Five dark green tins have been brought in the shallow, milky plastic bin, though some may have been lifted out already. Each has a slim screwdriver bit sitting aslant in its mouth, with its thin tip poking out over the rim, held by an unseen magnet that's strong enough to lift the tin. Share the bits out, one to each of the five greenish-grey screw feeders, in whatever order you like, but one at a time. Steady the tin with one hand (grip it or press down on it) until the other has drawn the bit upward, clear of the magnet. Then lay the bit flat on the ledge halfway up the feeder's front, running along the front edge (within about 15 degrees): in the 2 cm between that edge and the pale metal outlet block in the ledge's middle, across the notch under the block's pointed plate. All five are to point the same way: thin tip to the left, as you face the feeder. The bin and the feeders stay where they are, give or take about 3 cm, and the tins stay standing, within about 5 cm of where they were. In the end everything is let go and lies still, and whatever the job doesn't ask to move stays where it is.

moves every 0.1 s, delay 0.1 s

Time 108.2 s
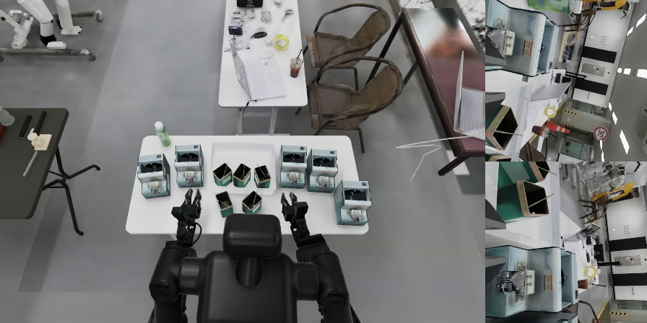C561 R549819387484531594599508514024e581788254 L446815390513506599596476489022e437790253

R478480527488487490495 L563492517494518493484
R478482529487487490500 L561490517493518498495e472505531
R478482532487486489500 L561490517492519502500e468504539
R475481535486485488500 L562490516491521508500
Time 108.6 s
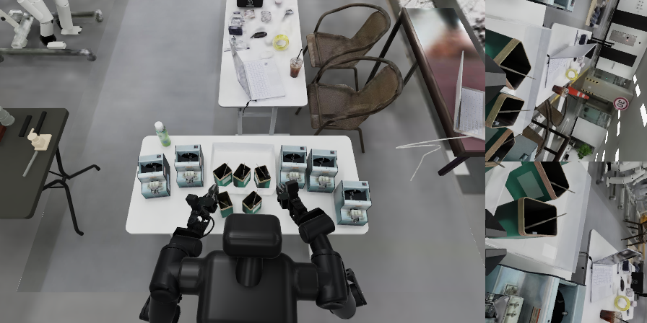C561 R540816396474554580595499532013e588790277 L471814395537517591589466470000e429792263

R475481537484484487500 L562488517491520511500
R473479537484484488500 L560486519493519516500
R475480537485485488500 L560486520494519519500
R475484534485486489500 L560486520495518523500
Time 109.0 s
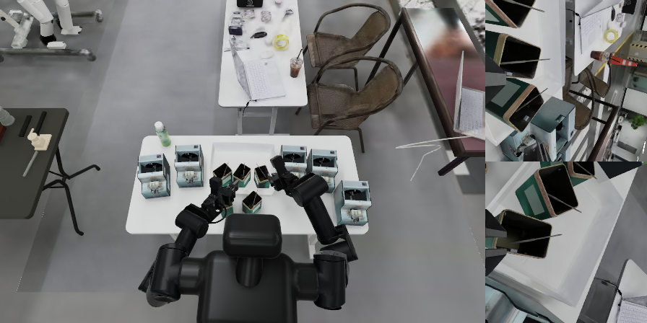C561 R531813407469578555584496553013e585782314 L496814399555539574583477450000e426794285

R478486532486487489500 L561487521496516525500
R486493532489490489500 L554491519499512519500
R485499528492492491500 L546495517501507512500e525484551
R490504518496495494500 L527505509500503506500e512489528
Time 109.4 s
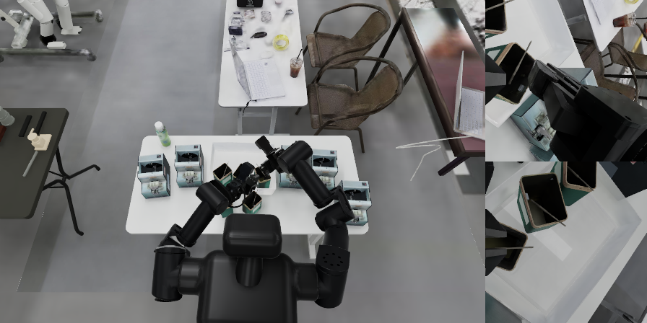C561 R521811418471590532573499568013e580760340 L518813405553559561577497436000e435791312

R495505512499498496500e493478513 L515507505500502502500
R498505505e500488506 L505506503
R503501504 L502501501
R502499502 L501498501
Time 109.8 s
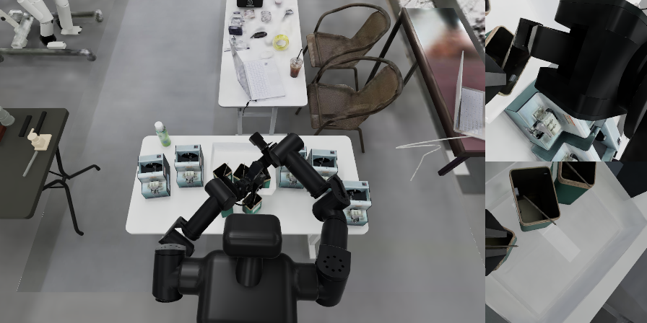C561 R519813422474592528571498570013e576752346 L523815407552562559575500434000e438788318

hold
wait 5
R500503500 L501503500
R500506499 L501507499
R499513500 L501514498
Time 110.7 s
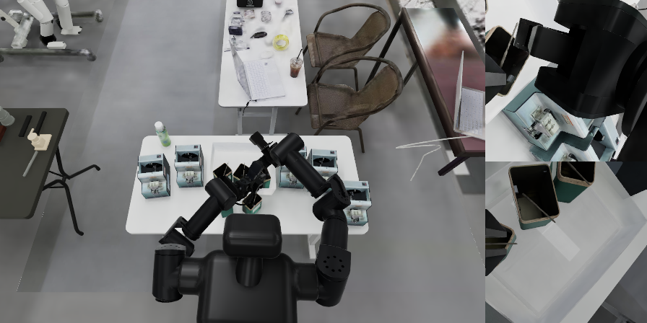C561 R519813422474592529571498570013e576752346 L524815407552561560575500434000e438788318

R498519502500501500500 L500520498499501501500e492498501
R496522502 L498520498e490497502
R495521502e495498502 L497514500
R496516501e497495503 L499507500
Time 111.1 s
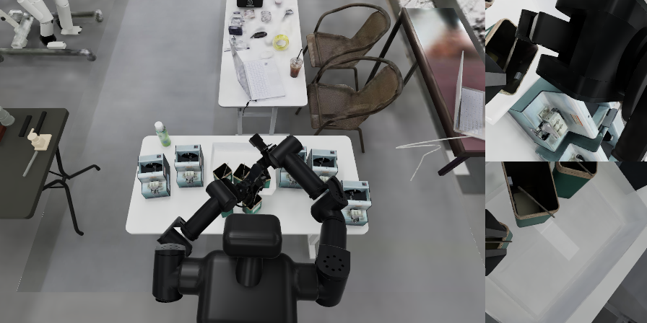C561 R518820423474592529572498570013e575753346 L524821407553561559574500433000e436788319

R500509504 L498505499
R499504502 L497505499
R498501500 L497505499e495498502
R499500500500500500487 L497505499
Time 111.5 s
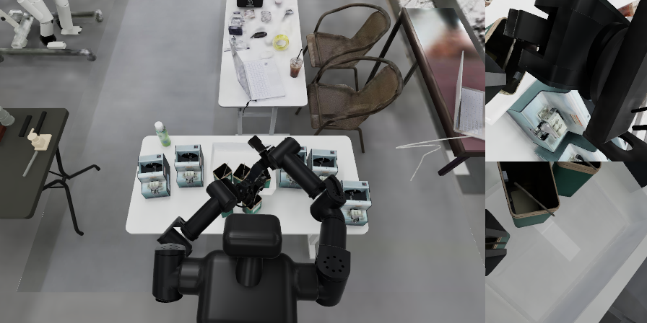C561 R517823424474592529572498570013e574752347 L525821407553561559574500433000e436788319

R499500500500500500487 L497505499
R499500500500500500494 L497505499
L497505499
R499494500 L497505499
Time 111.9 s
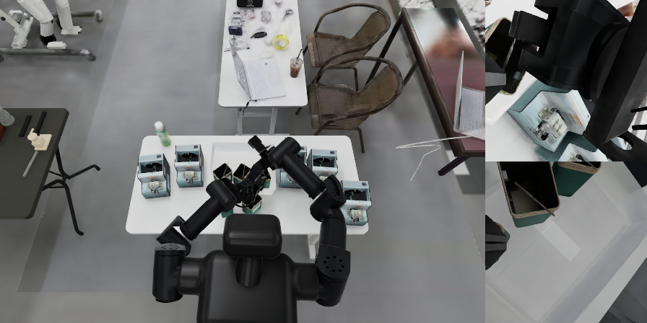C561 R518823424475592529572498569003e574752347 L525821407553561559574500433000e435787319

R499488500 L497505499
R501472499e509484505 L497505499
R504460499501499499498e512478507 L497505499e492496504
R527473494508491487498 L497499499500500501514e491495506
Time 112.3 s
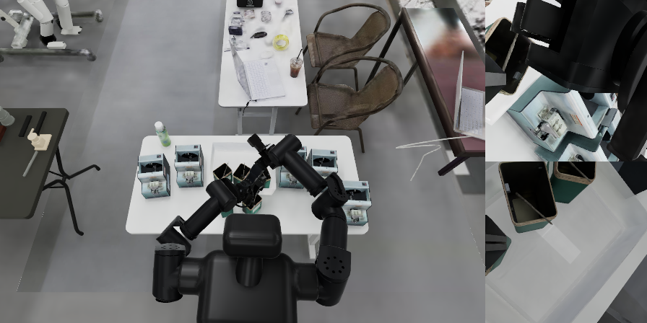C561 R517816423474592528572499570003e576749347 L525821407553561559574500433000e435787319

R541493483512484478498 L497492499500500501512
R549512476512481473498 L486483500503497493509
R547516477513481473498 L475473503507495484500
R546518476513480472498 L461483500494493492500
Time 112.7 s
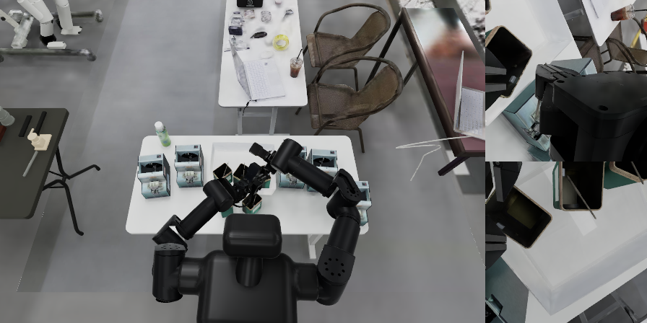C561 R533814417495592540551468580003e588744346 L521816408556555562576497435011e431786319

R545519476512480472498e524484494 L457491498481493501500
R539521481510484476498e516486496 L468482506481494506500
R534522486508487481498 L477483508481496508500
R521519493505492489498 L489485507485497507500e523482537
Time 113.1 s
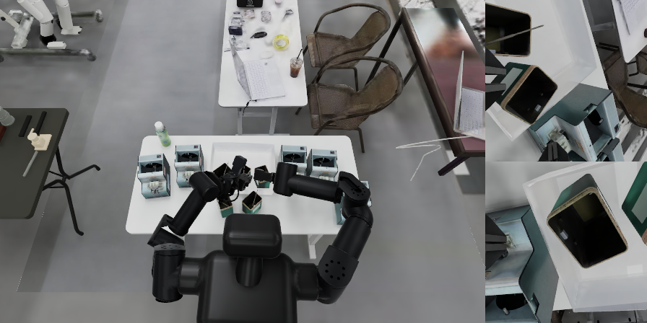C561 R549822409516582555514443581003e596740343 L506815406547572550581486444011e430785321

R511517497501497495498 L492486508489497506500e518482531
R503509501 L491491506490498506500
R501505499 L492491506491498505500
Re499492503 L492492506495499503500
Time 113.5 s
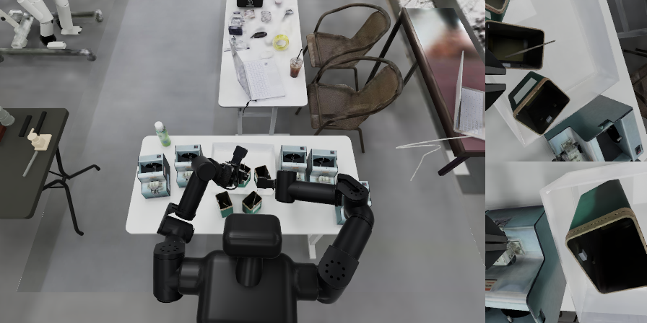C561 R554827408519579558505440580003e596740343 L502812407537585537585485449011e437778332

Re499491503 L491494506498500502500e487485513
R502498502 L495496503e489491507
L497498503
R501501498 L501498501
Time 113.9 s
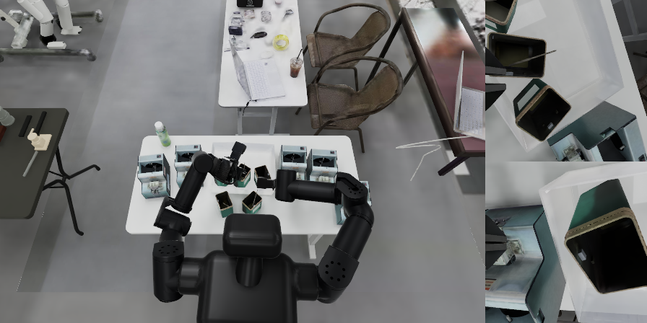C561 R554827409519579559505440579003e596739344 L499810408535587534585486450011e435774337

R500501498 L500498501
L500498501
L501497501
L501498501
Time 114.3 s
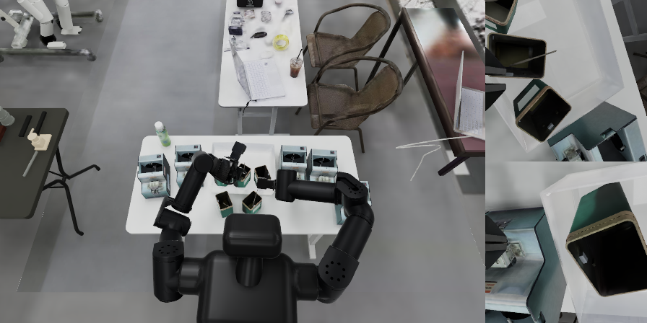C561 R554827408519579558505440580003e596739344 L499810408535587534585486450011e435774337

hold
hold
hold
R501503502
R501506504
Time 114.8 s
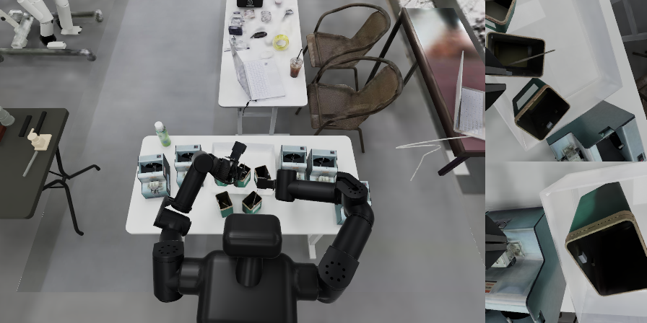C561 R554827408519579558505440580003e596739344 L499810408535587534585485450011e435774337

R502513505
R502518506
R503518502
R502513501
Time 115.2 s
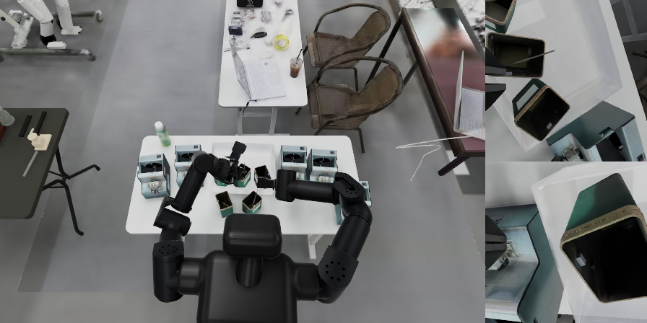C561 R554832411519579559505440579003e594740344 L499810408535587534585486450011e435774337

R501507500e497498502
R500503499e498497502
R501499501501500500514
R500499501501500500507
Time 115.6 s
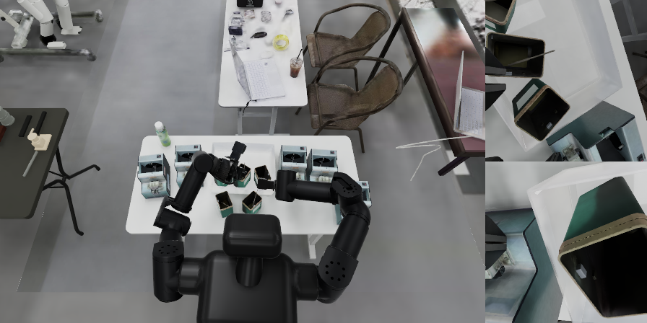C561 R554834411519579558506440580003e593740345 L499810408535587534585486450011e435773337

hold
hold
hold
hold
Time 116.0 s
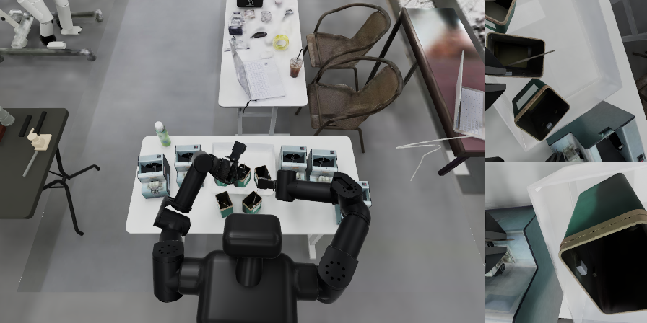C561 R554834411519579559506439579009e593740344 L499810408535587534585486450011e435773337

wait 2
R499495497 L500496503499498500500
R498491493 L500492506498497501500
R488480491501498501500 L500495519494492501500e506480519
R479471490501496501500 L498500531490487502500e509468527
R460466495504489503500 L494504535489485504500
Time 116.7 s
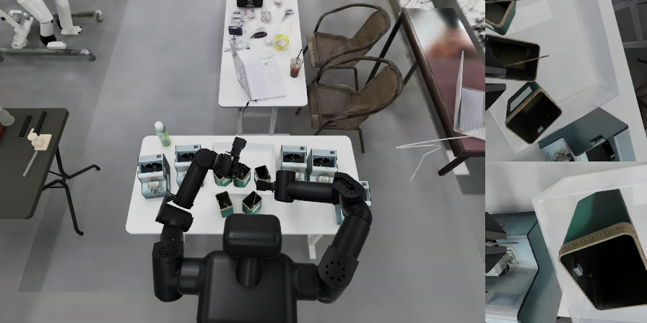C561 R552829407518579559504440580009e594739345 L499809413531590532590484459011e438769341

R447466501506483505500 L498504532490486503500
R439470504507480506492e486475511 L501505521493491501500
R440473505507480505492e482476511 L503506512497496500500e504479512
R439478506507481504500 L502504505e496486507
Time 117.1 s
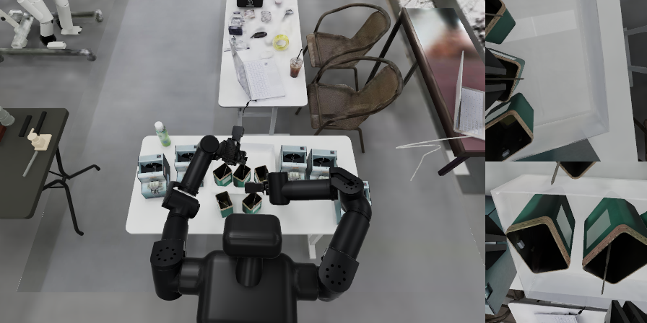C561 R530817408498575567491433574002e591732348 L499811424524594525595482476011e444757350

R438484506507481504500 L496503501
R436493505507480504500 L498501500
R438498506507481504500
R449506504505486503500 Le495493503
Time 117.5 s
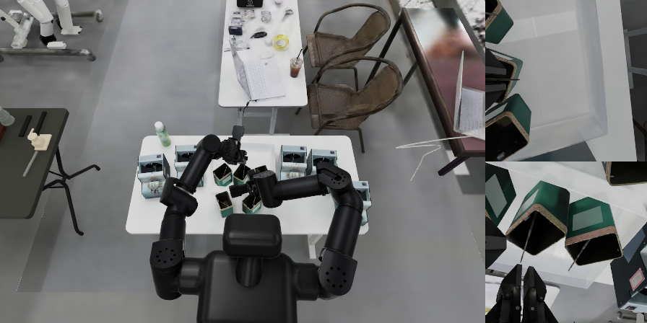C561 R503812411473566570476425562000e582728351 L498812425522594525596483477011e442755351

R459512504503490502500 Le494492503
R476516502501495501500e487519500 L496501501
R490515501e494520498
R498511499 L502500499
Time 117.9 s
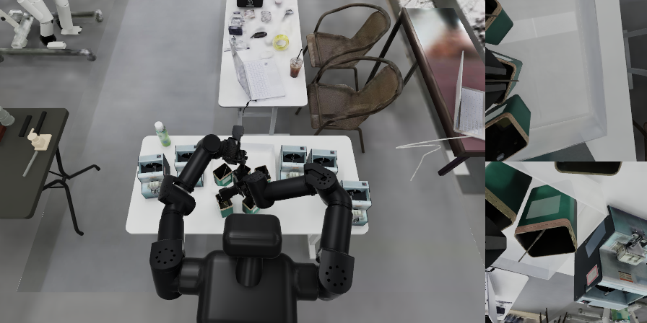C561 R489815413463562569470422555000e573732353 L498812425522594525596484477011e441753352

R499504500
hold
hold
hold
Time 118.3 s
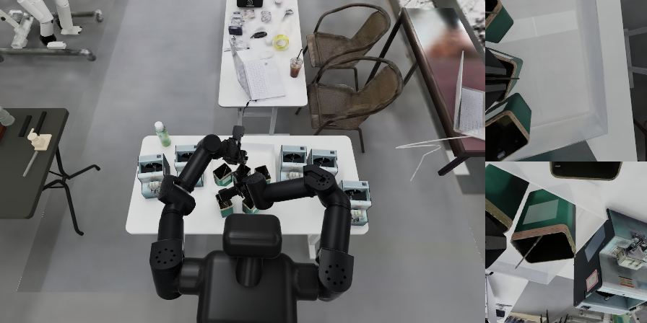C561 R489817412463563569471422555000e573734353 L498812425523594525596483477011e441753352

hold
hold
hold
R500503500 L501502500
R500506499 L501505501
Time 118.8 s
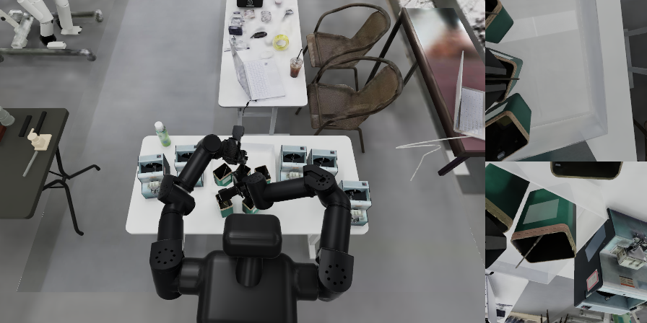C561 R489817413463562569471422555000e573735353 L499812425523594525596483477011e441753352

R500513499 L502512503
R500518499 L504516503
R501517499 L505518503
R501513498e502514496 L504518504e509492504
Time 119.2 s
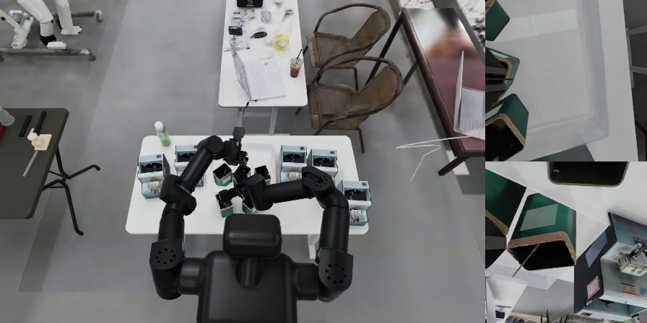C561 R488822413463562569471422555000e572737352 L499817426523594525596483477011e442753352

R500506499e504511497 L503513503e507492504
R502505499 L500509502
R503504498 L501504501
R503504498
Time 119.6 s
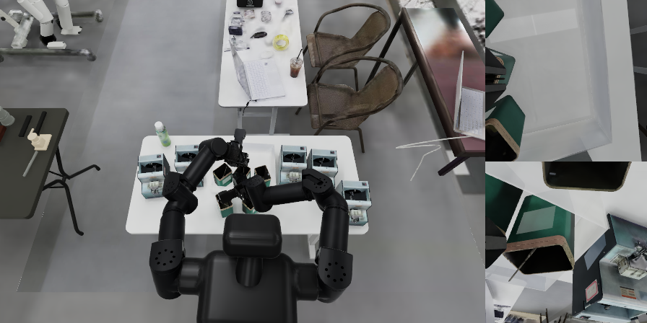C561 R488823413462562569471421554000e572740351 L500822427523594525596483477011e444751353

R503504498 L501500500500500501489
R503504498 L501501500500500501489
R503504498 L501500500500500500495
R503504498
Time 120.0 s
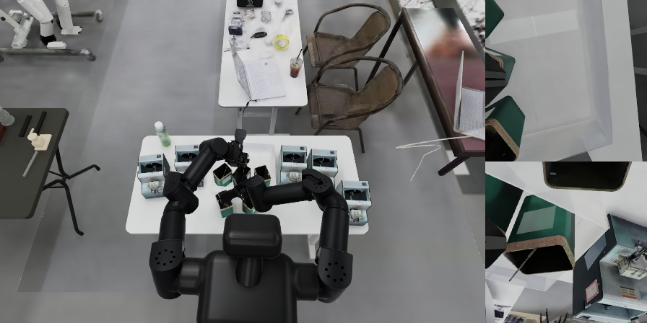C561 R488823413462562569471421554000e572740351 L500822427522594525596484477002e445751353

R503504498 L501482500
R502504498 L501464500
R503504499 L501465502
R502504498e505507497 L498476503
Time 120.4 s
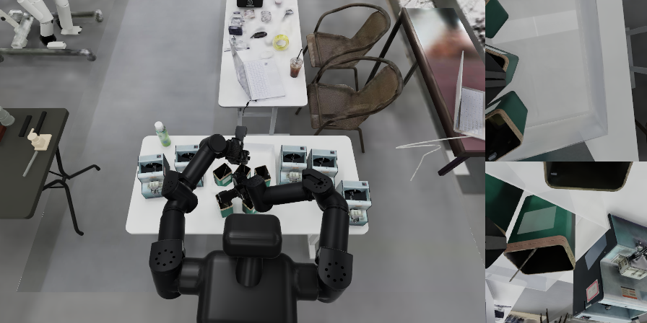C561 R488823413462562569471421554000e573741351 L501814427522594525596483477002e444750353

R502499497e507505498 L498489501
R502494497 L499495501e496492503
R505483490 L496494499e493493502
R509473484 L490490500
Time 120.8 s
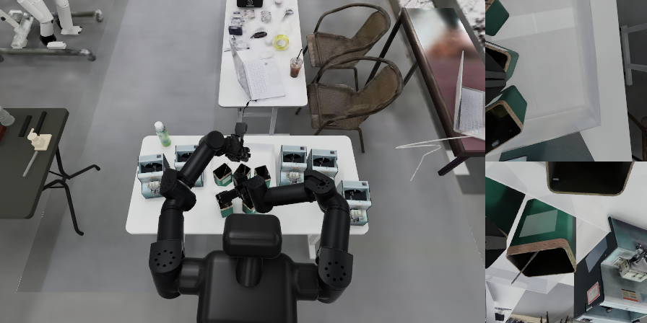C561 R489822411463563568471422556000e575741351 L502809427523594525596482477002e442748354

R511470479 L478487496499494498498
R513473476 L468486492499489495498
R509481481 L452496488499478491498
R504486488 L447501484498471487498
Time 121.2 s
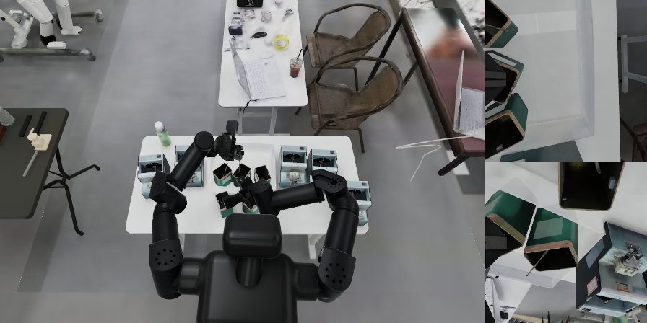C561 R494814402464563568471423556000e582737350 L492803426524593528597478489002e431752350

R501491496 L443508480497470485498
R499494500e505501498 L445510480497470485498
R499495502e504502499 L446513479497469486498
R499498500 L446515479497469486498
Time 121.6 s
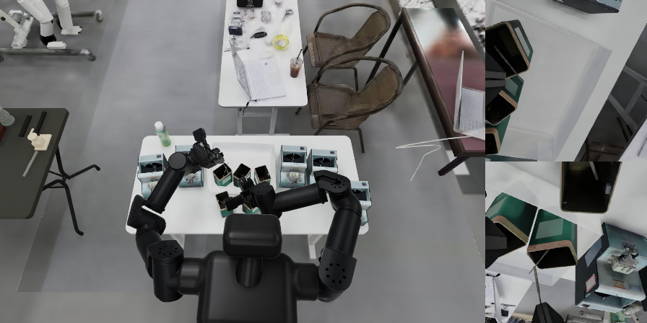C561 R495812400463563568471422556000e584736349 L471803421530588537585458531002e411767332

R499497501 L447517479497470485498e470516446
R499497501 L448519480497470486498e476512448
R499497501 L448522479496470487498
R499498501 L450524479496470485498
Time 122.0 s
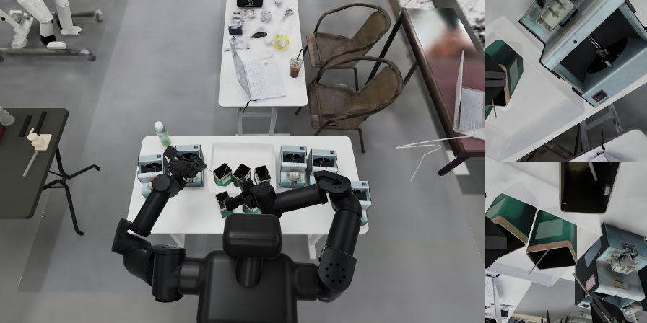C561 R495812400463563568471422556000e584737349 L450808416529583548553444564002e400774311

R499498501 L449526480497469485498
L450528481497469486498
L460530484497477489498
L466530488497485492498
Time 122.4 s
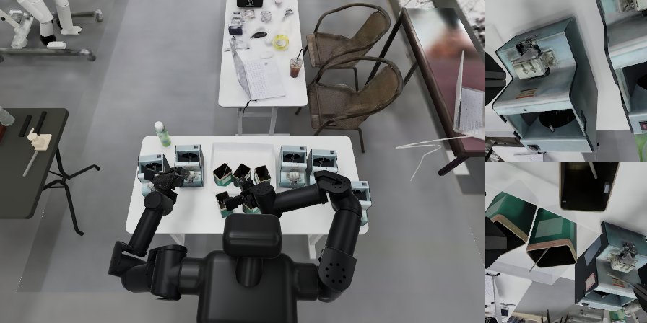C561 R495811400463563569471422555000e584737349 L430817410523579557510440579002e399779295

L478524493498492496498
L488518497499496499498
L497509499
L499504499
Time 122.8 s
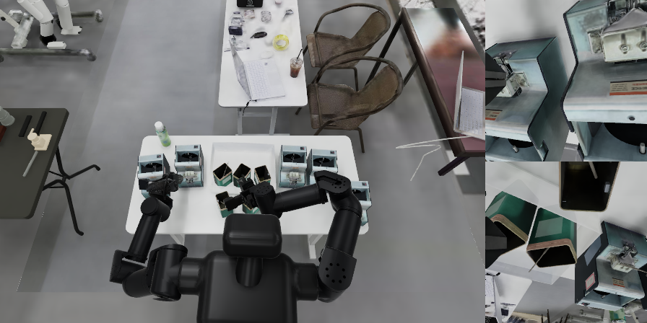C561 R495811400463563569471422555000e584737349 L422824409521578558498441581002e401781291

L500502499
L500502499
L500502499
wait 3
L500504500
L501508501
L502514504
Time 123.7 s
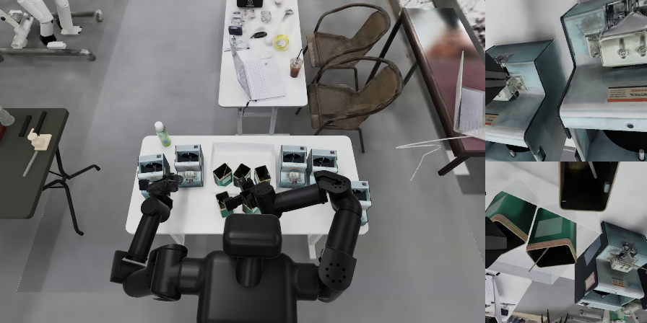C561 R495811400463562569471422555000e584737349 L422826409521579558498441581002e401781291

L502517506
L502514506
L501509505
L501503504
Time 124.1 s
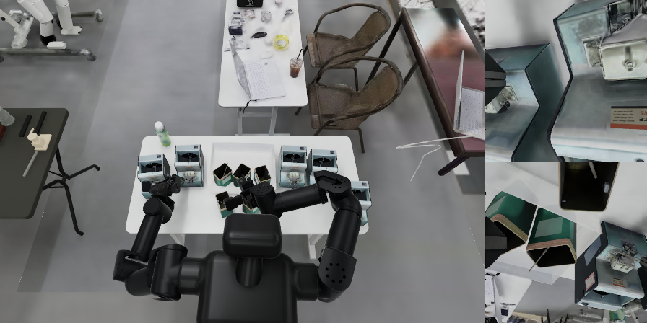C561 R495811400463562569471422555000e584737349 L423833410521579558498442581002e403782292

L500500502
L500498502500500499514
L499498502500500499507
L499498502
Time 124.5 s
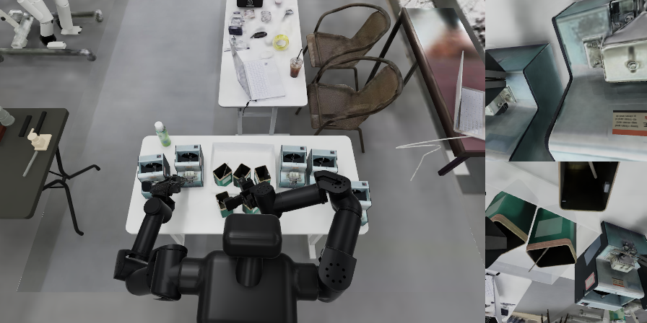C561 R495811400463562569471422555000e584737349 L423834410521579557498442581007e403783293

L499498501
L499498501
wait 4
R499495501500499500500 L499495497
R497491502 L498491493
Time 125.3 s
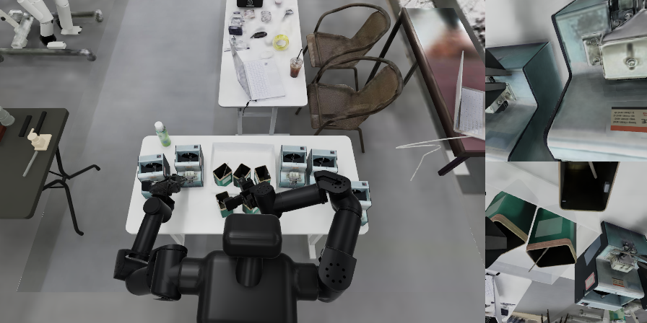C561 R495811400463563569471422555000e584736349 L423833411522579558497442581008e403782293

R482493507500496500500 L504483491501505503506
R469498510500493500500 L511478490501510505506
R456505516500490500500 L521478498503520509500
R450512519500489499500 L528483505505528513500
